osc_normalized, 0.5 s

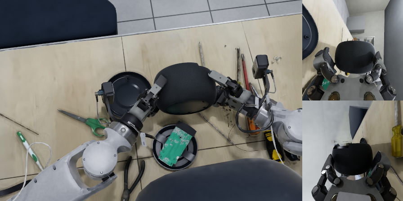R 444 -143 131, 69 70 -17, -8 -17 -98, 117. L 446 -13 129, 72 -67 -18, 7 -18 98, 117. Camera 176 47 856, 31 -4 -95, -14 -99 0

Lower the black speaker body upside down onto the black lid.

[-0.148, 0.052, -0.019, -0.029, 0.548, 0.029, -0.88, -0.178, 0.049, -0.019, -0.018, 0.546, 0.106, -0.88]
